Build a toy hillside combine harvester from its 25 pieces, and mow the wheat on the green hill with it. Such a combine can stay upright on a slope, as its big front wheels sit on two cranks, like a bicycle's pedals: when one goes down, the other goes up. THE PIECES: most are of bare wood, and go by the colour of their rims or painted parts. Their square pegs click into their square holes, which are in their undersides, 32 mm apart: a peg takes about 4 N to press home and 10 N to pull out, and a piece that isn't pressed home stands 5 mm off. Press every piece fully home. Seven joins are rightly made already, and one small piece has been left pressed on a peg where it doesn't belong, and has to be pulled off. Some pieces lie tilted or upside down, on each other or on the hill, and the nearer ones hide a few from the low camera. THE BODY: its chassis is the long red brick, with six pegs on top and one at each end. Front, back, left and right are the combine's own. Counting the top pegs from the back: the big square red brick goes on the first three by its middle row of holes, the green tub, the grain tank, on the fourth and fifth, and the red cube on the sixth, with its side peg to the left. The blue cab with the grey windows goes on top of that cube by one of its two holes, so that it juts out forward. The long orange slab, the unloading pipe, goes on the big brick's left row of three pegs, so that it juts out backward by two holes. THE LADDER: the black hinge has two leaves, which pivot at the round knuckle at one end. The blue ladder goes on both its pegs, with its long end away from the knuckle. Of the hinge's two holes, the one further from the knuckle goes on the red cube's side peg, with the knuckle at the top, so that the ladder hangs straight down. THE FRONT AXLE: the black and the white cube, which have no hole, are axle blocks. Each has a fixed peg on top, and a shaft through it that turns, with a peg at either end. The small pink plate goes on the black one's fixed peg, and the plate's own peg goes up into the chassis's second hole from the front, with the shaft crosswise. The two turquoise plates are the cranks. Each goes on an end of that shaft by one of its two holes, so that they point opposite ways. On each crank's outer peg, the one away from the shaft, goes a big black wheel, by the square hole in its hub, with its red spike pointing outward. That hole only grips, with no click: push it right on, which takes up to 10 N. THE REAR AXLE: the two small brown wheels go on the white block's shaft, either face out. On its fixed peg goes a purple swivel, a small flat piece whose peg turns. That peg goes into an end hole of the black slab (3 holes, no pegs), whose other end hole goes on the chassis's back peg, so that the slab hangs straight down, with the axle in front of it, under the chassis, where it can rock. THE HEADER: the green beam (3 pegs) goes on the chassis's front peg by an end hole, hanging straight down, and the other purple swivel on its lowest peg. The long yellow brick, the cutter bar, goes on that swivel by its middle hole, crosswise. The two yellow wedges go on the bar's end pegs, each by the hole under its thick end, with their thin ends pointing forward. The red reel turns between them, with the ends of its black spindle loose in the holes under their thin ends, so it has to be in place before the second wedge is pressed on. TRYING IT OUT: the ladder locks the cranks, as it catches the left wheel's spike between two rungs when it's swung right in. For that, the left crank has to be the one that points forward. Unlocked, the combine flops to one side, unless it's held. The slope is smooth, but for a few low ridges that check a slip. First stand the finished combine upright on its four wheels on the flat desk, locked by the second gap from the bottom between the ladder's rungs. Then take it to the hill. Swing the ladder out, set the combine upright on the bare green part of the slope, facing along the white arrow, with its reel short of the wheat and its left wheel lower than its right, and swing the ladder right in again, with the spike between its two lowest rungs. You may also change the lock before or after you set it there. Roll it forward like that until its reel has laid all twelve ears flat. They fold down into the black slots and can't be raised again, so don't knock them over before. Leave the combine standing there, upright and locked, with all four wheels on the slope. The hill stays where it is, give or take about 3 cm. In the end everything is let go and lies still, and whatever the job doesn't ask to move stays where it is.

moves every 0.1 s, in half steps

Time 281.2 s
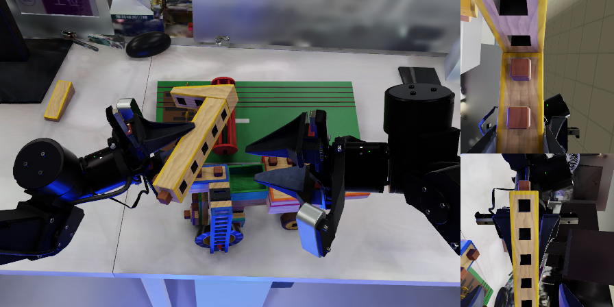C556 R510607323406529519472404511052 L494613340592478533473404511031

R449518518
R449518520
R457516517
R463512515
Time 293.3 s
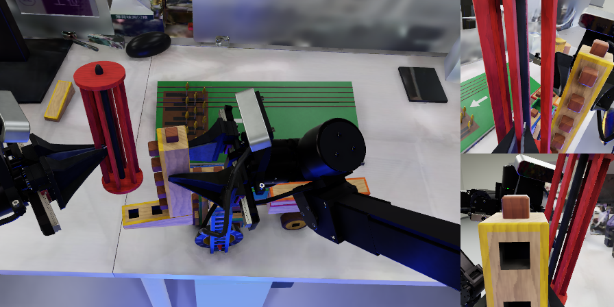C556 R486604319404482481480500598031 L467603322583510554555482418004

L496532444538508505497
L499534456532506506497
L507534481522504502497
L514532497512502501497
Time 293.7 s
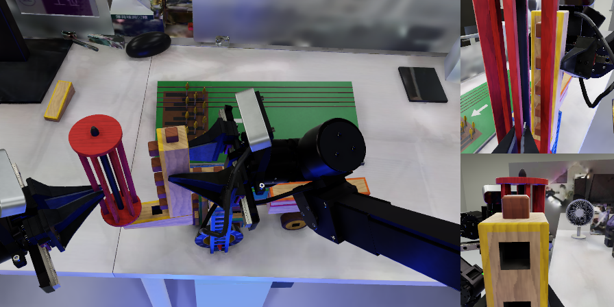C556 R486604319404482481480500598031 L468610314586501552552498414004

L510518505506500502497
L505506508
L503502508
L500504506
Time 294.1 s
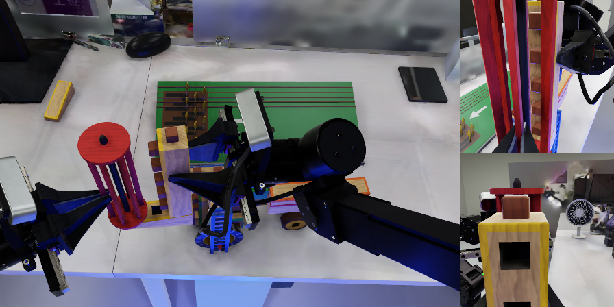C556 R486604319404482481480500598031 L469612314586501552552500414004

L500504506
L500504506
L498502506
L498502506
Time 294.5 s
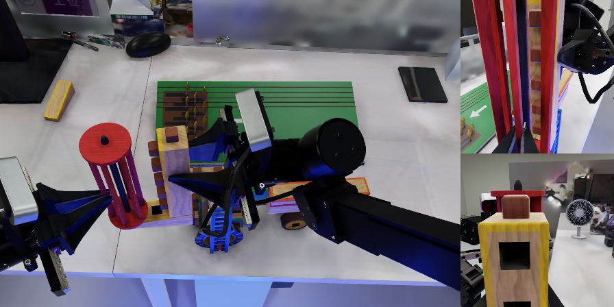C556 R486604319404482481480500598031 L469612314586501552552500414004

L500502504
hold
hold
hold
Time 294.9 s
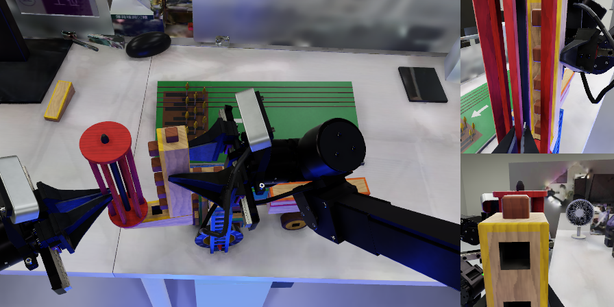C556 R486604319404482481480500598031 L469612314585501552552501415004

hold
L502504504
L504508506
L506508504
L506504504
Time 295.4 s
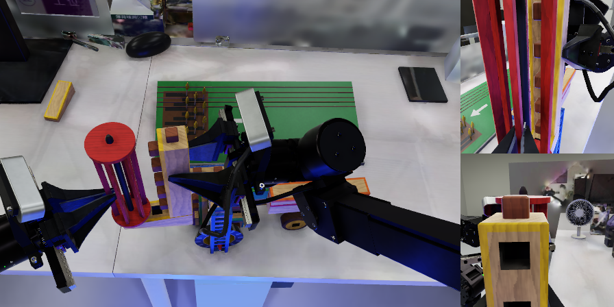C556 R486604319404482481480500598031 L470614315585501552552500415004

hold
hold
hold
hold
L500504500
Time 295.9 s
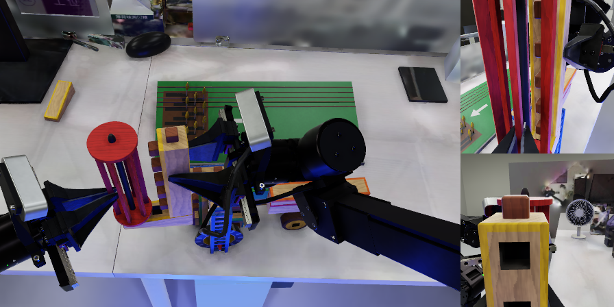C556 R486604319404482481480500598031 L470614316585501552552500415004

L500506500
L500508498
L500510500
L500510500
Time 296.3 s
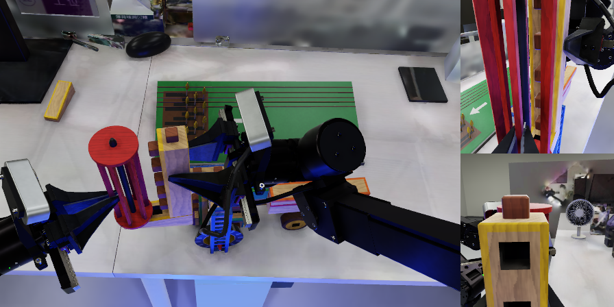C556 R486604319404482481480500598031 L470616315585501552552500415004

L498510500
L498504500
hold
hold
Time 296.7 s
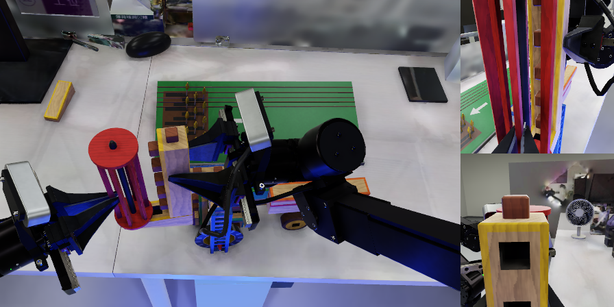C556 R486604319404482481480500598031 L470617315585501552552501415004

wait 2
L500502500500500500514
L500502500500500500510
L500502500500500500506
hold
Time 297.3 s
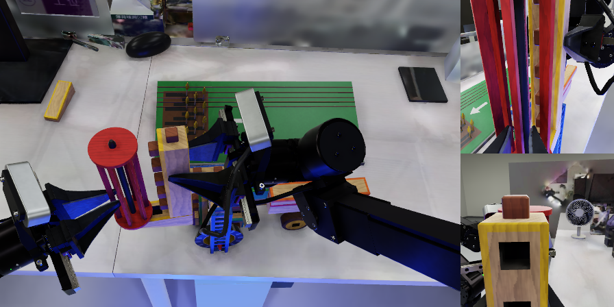C556 R486604319404482481480500598031 L470617315585501552552501415013

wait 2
L496500496
L489498493
L485500489
L483504487
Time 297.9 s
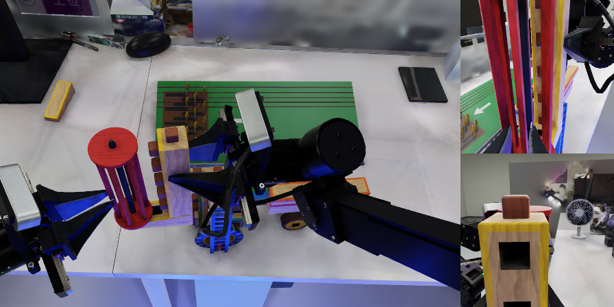C556 R486604319404482481480500598031 L467616314585500553553502415013

L481506483
L479504483
L478502494494500500500
L474500504494496500500
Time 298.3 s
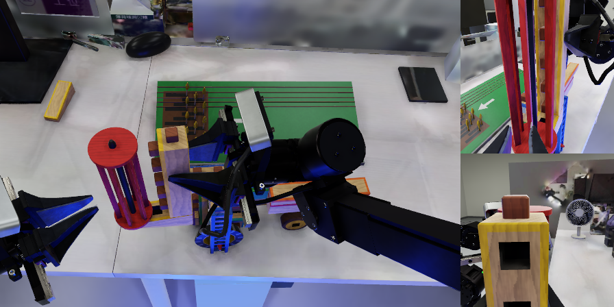C556 R486604319404482481480500598031 L463616313584501554554502416013

L472494530492490501500
L471488550490486501500
L467488572490480501522
L462488587490474503522
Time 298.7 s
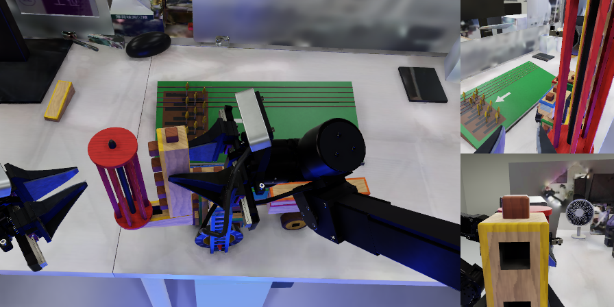C556 R486604319404482481480500598031 L457615324578505562562496422028

L453496605490470505524
L446502614490468507513
L440516620488466507507
L436522623489466509500
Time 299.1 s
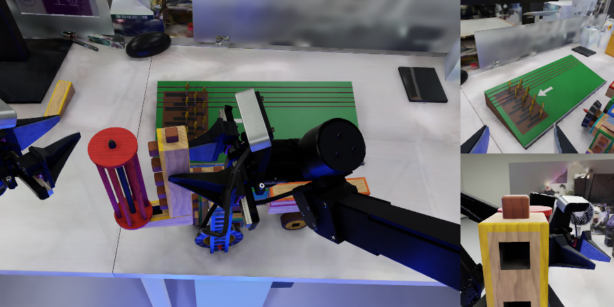C556 R486604319404482481480500598031 L447618346564515575577492436046

L434536621489468511500
L434542617489468511500
L433554611487470511500
L431558607487470513500
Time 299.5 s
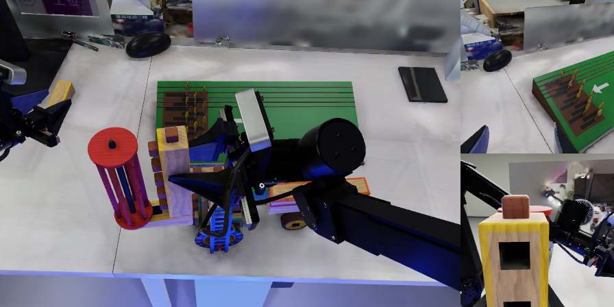C556 R486604319404482481480500598031 L435629369547527584588491454046

L431570599487472513500
L432576593489472515500
L432584587487474515500
L434584583487474515500
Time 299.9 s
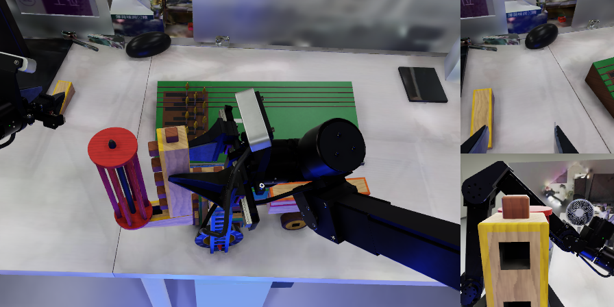C556 R486604319404482481480500598031 L422646387529540587595495470046

L439586574489478513500
L446584566491480513500
L456576559493484511500
L466566556495486510500
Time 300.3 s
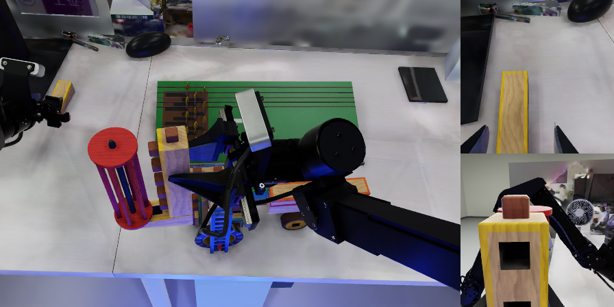C556 R486604319404482481480500598031 L413664399516549586598500482046

L482548555496492506500
L496534554500496504500
L504514534
L505504512
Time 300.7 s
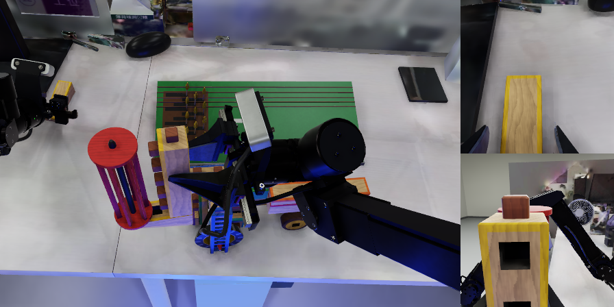C556 R486604319404482481480500598031 L412671406513550585599502484046

L500492504
L498492504
L498492504
L498492504
L500494502
hold
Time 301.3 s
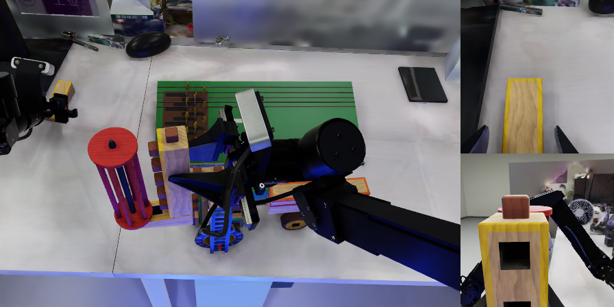C556 R486604319404482481480500598031 L411671407513550586599502484046

hold
hold
L503504514
L504510528500498500500
L506520534
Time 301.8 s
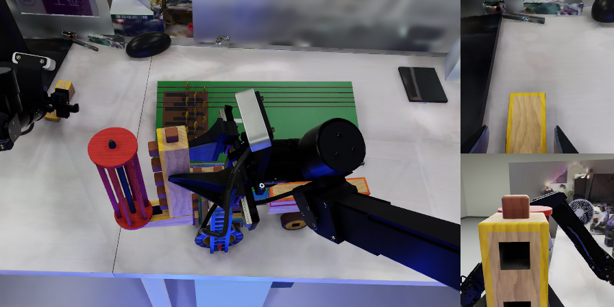C556 R486604319404482481480500598031 L412670411512548587599503485046

L508530528
L504528522
L503524520
L503520516
